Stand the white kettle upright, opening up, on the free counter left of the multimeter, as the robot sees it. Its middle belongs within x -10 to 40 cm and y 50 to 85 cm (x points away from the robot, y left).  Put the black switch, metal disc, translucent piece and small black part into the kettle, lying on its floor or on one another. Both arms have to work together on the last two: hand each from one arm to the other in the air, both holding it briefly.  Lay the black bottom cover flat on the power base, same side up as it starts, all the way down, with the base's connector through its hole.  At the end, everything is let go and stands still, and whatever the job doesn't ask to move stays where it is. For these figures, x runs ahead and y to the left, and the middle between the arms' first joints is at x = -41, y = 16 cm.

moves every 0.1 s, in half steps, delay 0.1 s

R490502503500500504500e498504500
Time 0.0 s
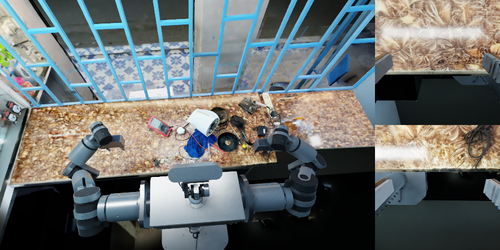C562 R606797358498600499600502505078e654753328 L386795365500600499600500506078e351750322

R465504510501498514500e492512500 L502496502
R427504522504496528500e480526499 L502496502
R392502532506498540500e466540496
R367496542507500553500e456550493
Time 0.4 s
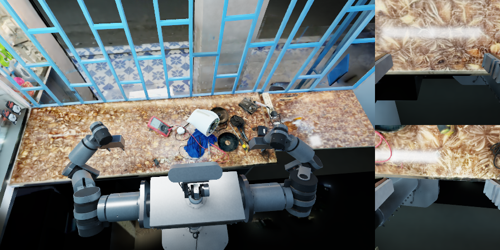C562 R593797363482598502598518507078e650757328 L386795365500600499600500506078e351750321

R353484551508502561500e447558487
R348470559510506567500e437564480
R358460570510512571500e430566470
R379458579510520569500e424566461
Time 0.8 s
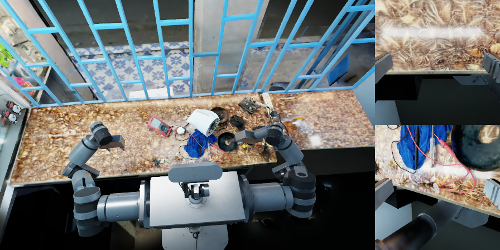C562 R560792376438578510579561508078e637769325 L386795365500600499600500506078e351750321

R405460584508528565500e421562453
R435474586506534560500e419558445
R463496584503538552500e422550437
R488518573499542544500e424540437
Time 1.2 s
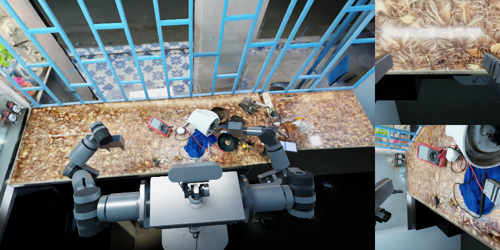C562 R541784395414539532541591500078e620782315 L386795365500600499600500506078e351750321

R504536560496542536500e430530436
R515550547492536528500e439520444
R518552533493530518500e451512455
R517546519493524512500e464508464
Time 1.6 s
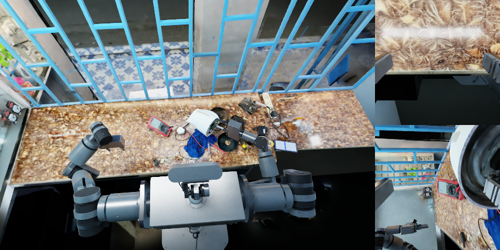C562 R542792408420519556515598488078e605788303 L386795365500600499600500506078e351750321

R512530507496514506500e481504477
R506512500e496502492
R504504498
R504504498
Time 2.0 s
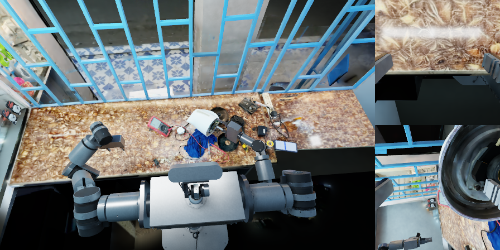C562 R543797410424517563509598485078e601789299 L386795365500600499600500506078e351750321

R504504498
R504502498
R506502500
R504502500
hold
R494502506500498500460
R483504513500498500460
R483504515502498500471
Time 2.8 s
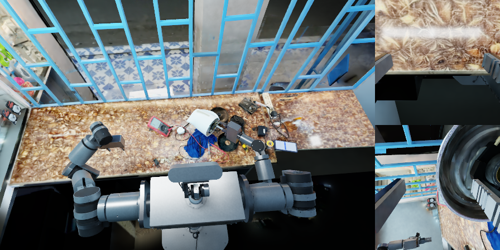C562 R542798410424517563510598484049e601789300 L386795365500600499600500506078e351750321

R483504515502498500485e529494522
R481504517500500500495e533494522
R483506517
R483504517
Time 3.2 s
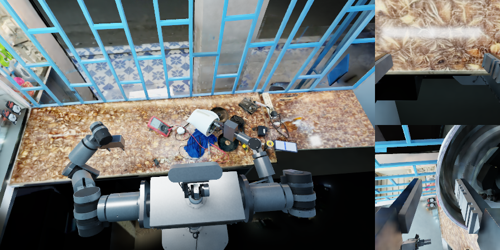C562 R538799414424517562510598485028e603788304 L386795365500600499600500506078e351750321

R481504517
R479504517e513492525
R481504517e519492525
R491502510500500500472
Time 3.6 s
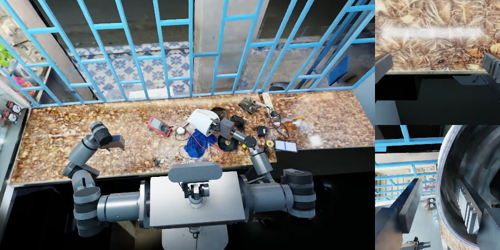C562 R533799417423517562510598485028e603787308 L386795365500600499600500506078e351750321

R498500502500500500472
R502500500500500500494
hold
hold
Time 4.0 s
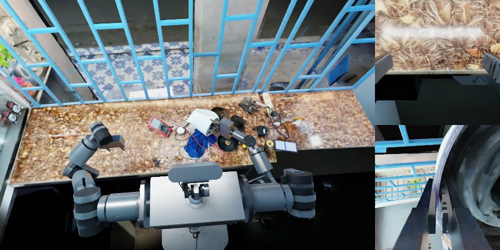C562 R532800418423517562509598485004e604786309 L386795365500600499600500506078e351750321

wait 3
R500468500
R498438498500498500497
R487430475502484502497
R479430453504472504497
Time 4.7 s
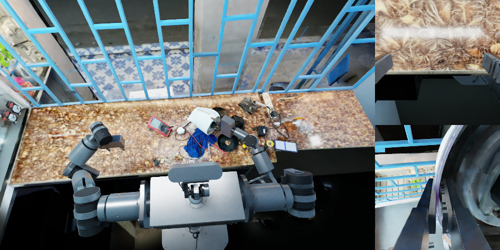C562 R533792417422517560510598485004e606786310 L386795365500600499600500506078e351750321

R477438445504466504497
R475444444504466506497e532484530
R475446444504466506497
R475446442504464506497
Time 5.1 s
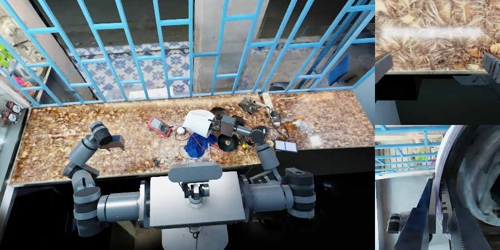C562 R527779405409513539510599490004e611783316 L386795365500600499600500506078e351750321

R475444442504466506497
R475444442506466506497
R475446444504466506497
R475446444504466506497
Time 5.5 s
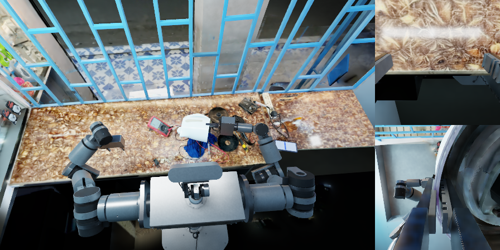C562 R521768392401508513508600496004e613779323 L386795365500600499600500506078e351750321

R481456455504472506497
R486466465502478504497
R493482484502490502497
R498494498e490502499
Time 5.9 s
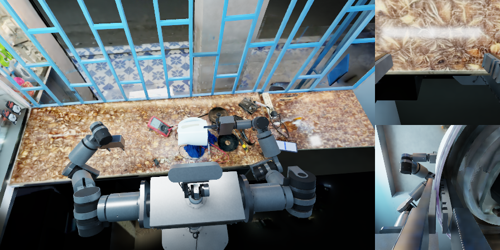C562 R518760383400505494505600500004e611775330 L386795365500600499600500506078e351750321

hold
hold
hold
hold
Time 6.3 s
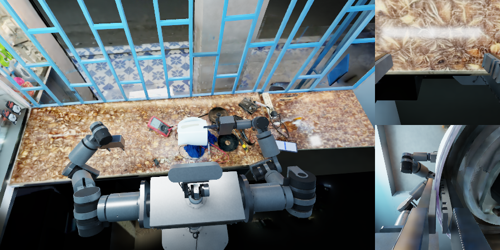C562 R518760383400505494505600500004e610776329 L386795365500600499600500506078e351751322

L520504501498502492500e506508500
L576516503496510472500e524526503
L644524503493518445500e548550501
L698516502493522421500e570570498
L732486502494520403500e591580491
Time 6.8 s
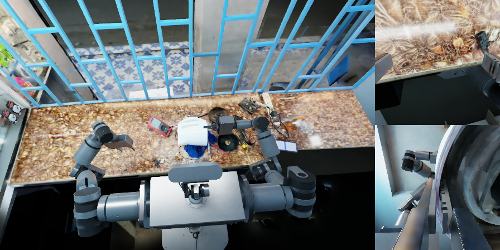C562 R518760383400505494505600500004e610776329 L409798365530595494595470496078e359758321

L742448509497512392500e605580482
L723412521499500386500e614576473
L680388539499486390500e616566463
L627386554496474400500e611552459
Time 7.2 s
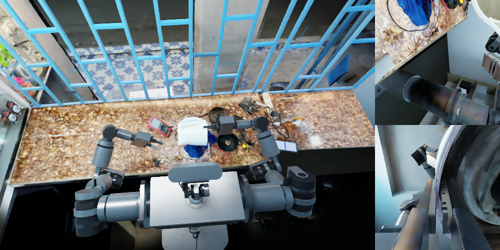C562 R518760383400505494505600500004e610776329 L458784369590543491542410492078e380774317

L577404559495470418500e595538460
L539432552494472440500e574522468
L516464533494482466500e543512481
L505488510497494488500e514504493
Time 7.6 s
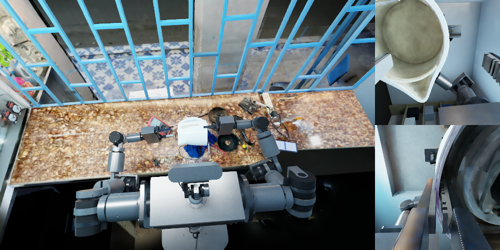C562 R518760383400505494505600500004e610776329 L473766381599489510489401497078e399781310

hold
hold
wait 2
L518494505500498496500e502500502
L559482514503494490500e504500504
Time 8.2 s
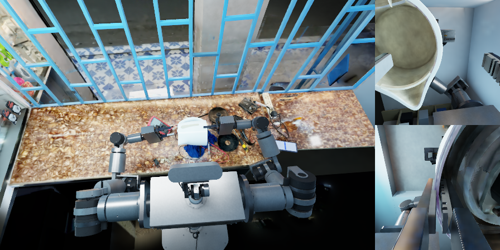C562 R518760383400505494505600500004e610776329 L474765382598485513485401498078e400782309

L585478517501492488500e506500506
L568486510498494492500e506498506
L528494504e502500504
L504500500
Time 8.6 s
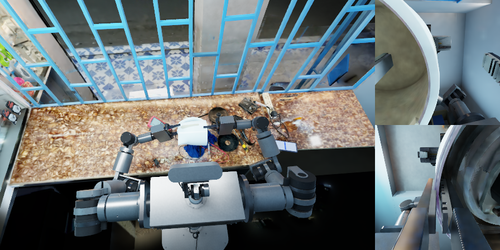C562 R518760383400505494505600500004e610776329 L488761384596479517479402496078e401782310

hold
hold
hold
L500500500500500500460
L500498500500500500460
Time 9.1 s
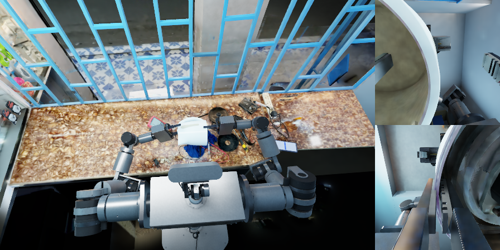C562 R518760383400505494505600500004e610776329 L488761384596478517479402496067e401782310

L500500500500500500460
L500500500500500500460
L500500500500500500476
hold
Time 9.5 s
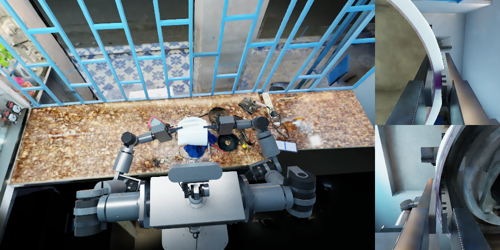C562 R518759383400504494504600500004e610776329 L488762384596479517479402497005e401782310

hold
hold
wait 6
R500498500498500500524
R500500500498500500524
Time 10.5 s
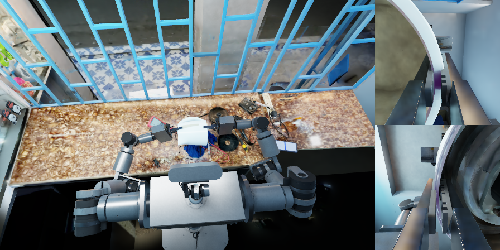C562 R518759383400504494504600500011e610776329 L488762384596479517479402496005e401782310

R500502500502500500509
hold
hold
hold
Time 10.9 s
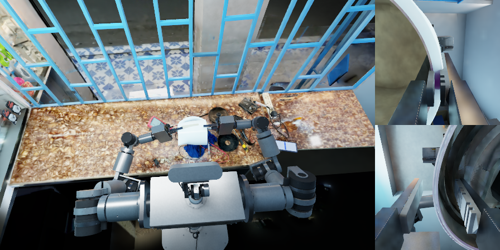C562 R518759383400504494504600500027e611775330 L488763384596479517479402497004e401782309

R518486501 L482486499
R536472502 L464474496
R542468503500500500521 L460472496
R542468503500500500521 L460472498e456496503
R522482501 L476484499e468496504
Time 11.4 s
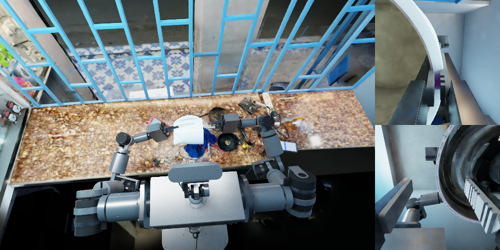C562 R524753383400503494503600499047e614774331 L481757384596479517479402497004e397782309

R504496500 L494498500
hold
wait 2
L500502498500502502497e498496506
L503508490499508510497e487490515
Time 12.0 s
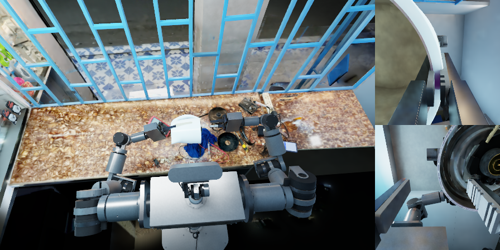C562 R527751384400504495504600500049e616774331 L479756384596479517480402497004e392781310

L505518482497516522497e476482527
L500530474496520532497e466472538
L490544473495522542497e453462543
L473560478493520554497e447450551
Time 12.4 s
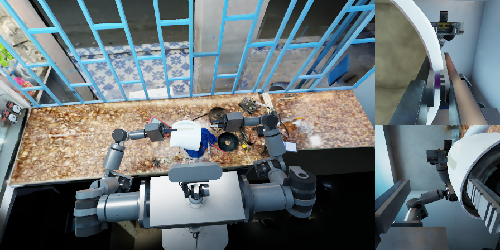C562 R527751384400504495504600500049e616774331 L479761379600498505498400502004e387777316

L449568487490516562497e443442553
L422574499488508569497e441432551
L395572512488498573497e437424546
L370562524487488575497e438420538
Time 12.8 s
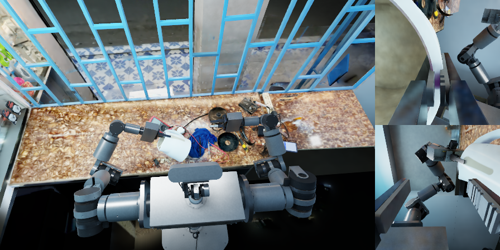C562 R527751384400504495504600500049e616774331 L466777376589545493546412510004e375764326

L350548535489478576497e442416533
L335528542494470572497e445416523
L329510544496464566497e449420515
L335494540501462558497e455426509
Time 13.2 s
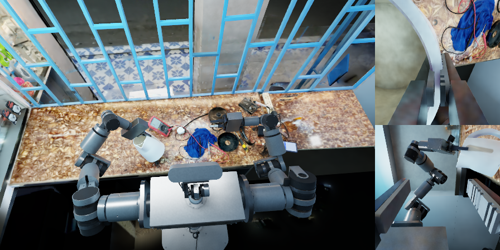C562 R527751384400504495504600500049e616774331 L433786384552585501581450529004e363747333

L352480533503464548497e462434502
L376474525504468538497e470446500
L407476516502476528497e480460499
L445484509501486516497e488476499
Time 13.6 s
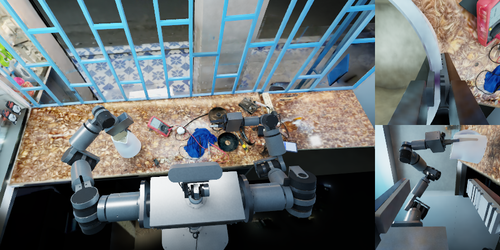C562 R527751384400504495504600500049e616774331 L404782390520597511583477550004e355734334

L480494505502494506497e496492500
L494498502
hold
hold
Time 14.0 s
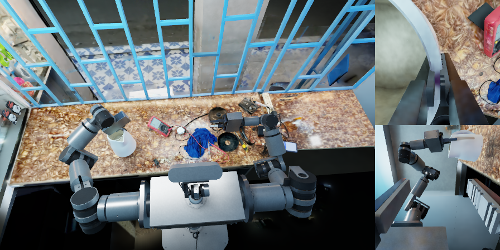C562 R527751384400504495504600500049e616774331 L400780391515598513582481553004e354733333

hold
L498542502e498520492
L498618502e495556478
L498632496e496562474
L498566494e499530486
L498510500
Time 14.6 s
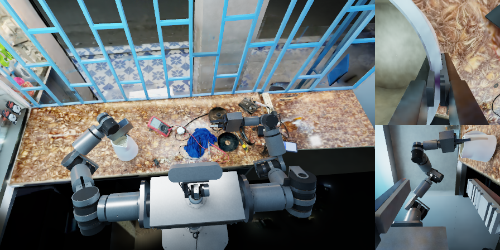C562 R527751384400504495504600500049e616774331 L399800390514598512582481554004e353741330

L500500500
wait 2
L498502500
L500504500
L500504500
L500506500
hold
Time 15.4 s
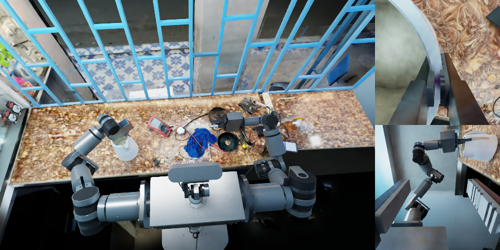C562 R527751384400504495504600500049e616774331 L399801391514598513582481554004e353741329

L500500500
hold
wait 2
L500500500500500500528
L500500500500500500528
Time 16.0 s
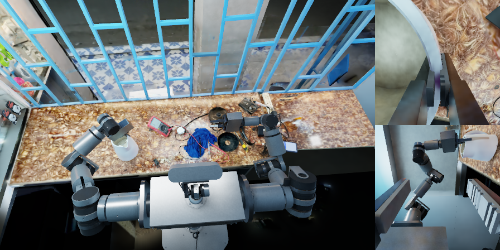C562 R527751384400504495504600500049e616774331 L399801391514598513582481554011e353741329

L500500500500500500512
hold
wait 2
L500488500
L500476500
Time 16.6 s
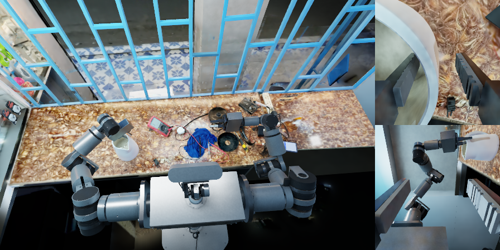C562 R527751384400504495504600500049e616774331 L399800391514598513582481554031e353741330

L500462500
L500454500
L500452502
L500450500
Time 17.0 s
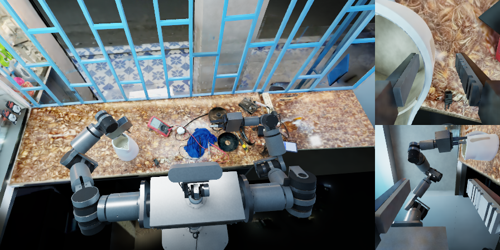C562 R527751384400504495504600500049e616774331 L399793391514598513582481554031e354737332

L517430485489504511514
L532412472479506523514
L544412465483506521500
L555418459489506513500
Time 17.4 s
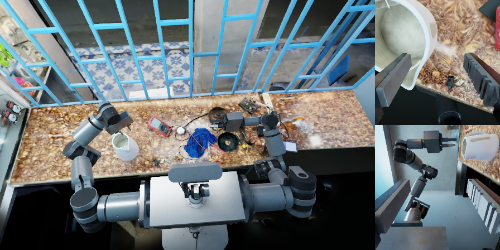C562 R527751384400504495504600500049e616774331 L403776387504600503584494553045e360727339

L531454478496504506500
L506488496
hold
hold
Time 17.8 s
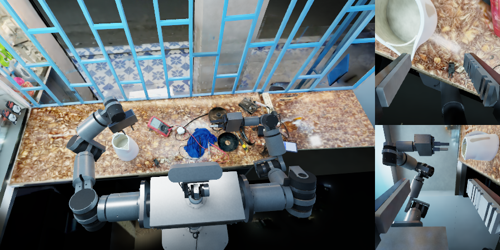C562 R527751384400504495504600500049e616774331 L410768383501600500586499551045e367721344

L502510500e504508500
L510540499500502504500e514534503
L522578495498504506500e528564502
L537608486498504506500e538592496
L548626475500504506500e547612485
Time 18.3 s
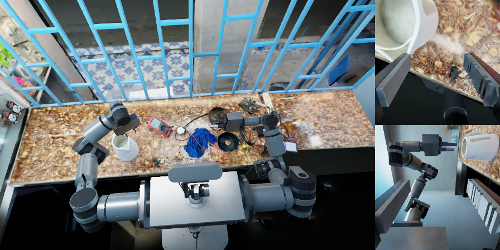C562 R527751384400504495504600500049e616774331 L412780382497600499586503550045e371731343

L558636461e554624469
L567636448e561628454
L572628438498502498500e564622440
L572612430500500496500e560610429
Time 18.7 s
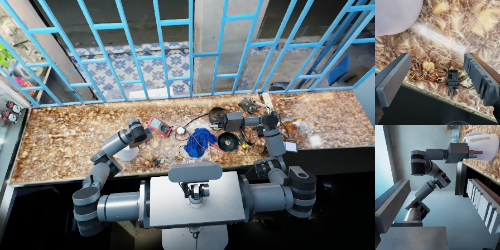C562 R527751384400504495504600500049e616774331 L425809373494600499587505549045e382756336

L566592430500498494500e555592425
L556572435498496494500e546572431
L543548448500496494500e535550444
L526526469e522528465
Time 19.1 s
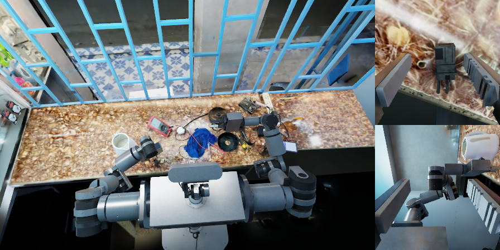C562 R527751384400504495504600500049e616774331 L438827359498600500587502550045e393775322

L509510489e511510489
hold
hold
hold
